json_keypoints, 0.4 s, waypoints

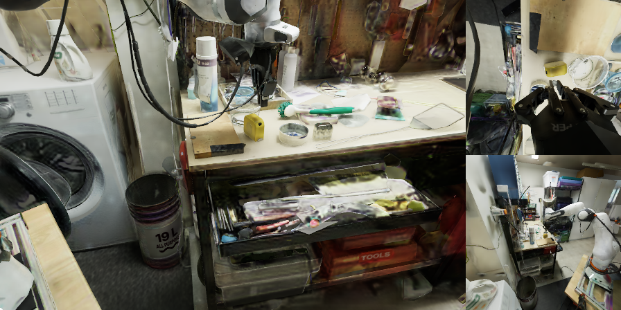R 716 -63 118, 8 1 -100, 41 91 4, 17. Camera 154 -569 416, 56 63 -54, 75 -66 -1
{"arm": {"points": [706.0, -64.2, 237.4, 708.5, -80.0, 117.0, 723.6, -46.6, 118.6]}}

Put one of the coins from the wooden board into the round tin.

{"arm": {"points": [765.0, -128.0, 217.8, 780.3, -140.6, 99.0, 788.1, -122.2, 99.7]}}
